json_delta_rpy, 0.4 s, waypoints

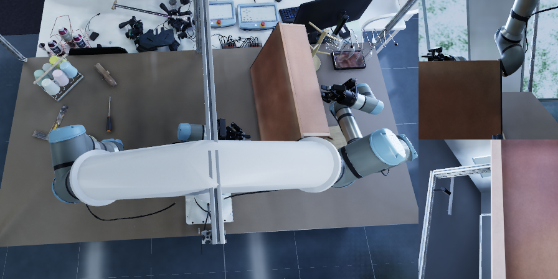R 448 -583 401, 28 94 19, -1 20 -98, 48. L 230 -203 393, -6 -97 -24, -100 6 0, 2. Camera -170 -5 1633, 31 -1 -95, -6 -100 0

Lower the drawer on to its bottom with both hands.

{"right": {"position": {"x": 7.0, "y": 27.6, "z": 5.8}, "rotation": {"roll": -0.3, "pitch": 0.1, "yaw": 0.0}}, "left": {"position": {"x": -0.7, "y": 0.0, "z": -0.8}, "rotation": {"roll": 0.1, "pitch": 0.0, "yaw": -0.1}, "grip": 0.00}}
